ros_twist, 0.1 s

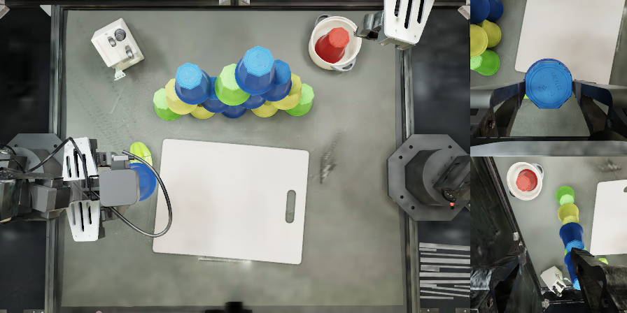R 233 -183 369, 8 22 -97, -98 19 -4, 54. L -12 190 239, 5 -40 -91, -99 -11 -1, 50. Camera 2 1 850, 5 -1 -100, 0 -100 1

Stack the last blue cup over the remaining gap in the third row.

right_twist: {linear: {x: 0.021, y: -0.023, z: -0.052}, angular: {x: -0.10, y: 0.03, z: 0.07}}
right_gripper: {position: 0.054}
left_twist: {linear: {x: 0.029, y: -0.027, z: 0.040}, angular: {x: -0.01, y: 0.00, z: 0.03}}
left_gripper: {position: 0.036}
